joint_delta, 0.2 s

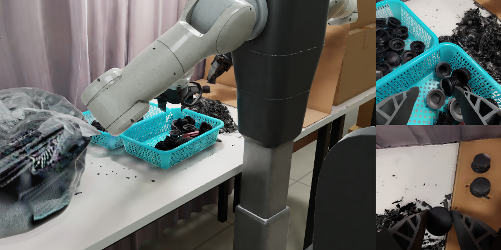R joints -49 -14 32 -92 93 41 1, 466 -330 91, 47 34 -82, 19 -94 -28, 30. L joints 66 -32 -30 -140 -88 42 50, 301 42 111, 45 -42 -78, -59 -80 9, 47. Camera -642 973 626, 63 -67 -39, -72 -69 1

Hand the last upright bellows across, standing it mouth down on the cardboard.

R471466525521419507439470 L489400519531356549725501
